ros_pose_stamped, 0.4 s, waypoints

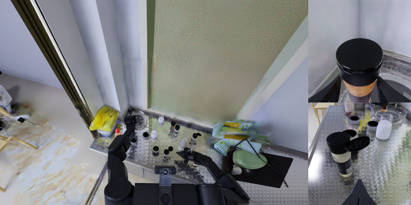R 361 -147 90, 40 84 -37, 90 -43 0, 0. L 722 260 73, 94 17 -29, 17 -99 0, 50. Camera -110 68 1275, 64 -2 -77, 0 -100 3
right_pose: {position: {x: 0.3612, y: -0.1471, z: 0.0903}, orientation: {x: -0.700, y: -0.439, z: -0.476, w: 0.301}}
right_gripper: {position: 0.0000}
left_pose: {position: {x: 0.7218, y: 0.2597, z: 0.0734}, orientation: {x: -0.799, y: -0.069, z: -0.595, w: 0.052}}
left_gripper: {position: 0.0498}

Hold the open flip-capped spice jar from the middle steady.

right_pose: {position: {x: 0.3611, y: -0.1471, z: 0.0904}, orientation: {x: -0.700, y: -0.440, z: -0.476, w: 0.301}}
left_pose: {position: {x: 0.6836, y: 0.2509, z: 0.0842}, orientation: {x: -0.799, y: -0.066, z: -0.595, w: 0.052}}
left_gripper: {position: 0.0510}
